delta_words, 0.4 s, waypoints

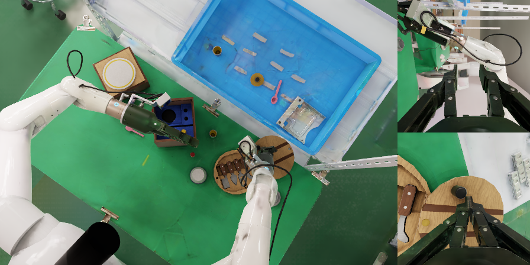R 248 1480 176, 17 90 41, 72 -40 56, 0. L -12 1210 165, 92 1 -40, 1 -100 -1, 34. Camera 1539, 0 99 16, 100 0 0

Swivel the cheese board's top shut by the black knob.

R left 42 down 4 away 5 tipnear 2 tipleft 4 L right 0 open 1
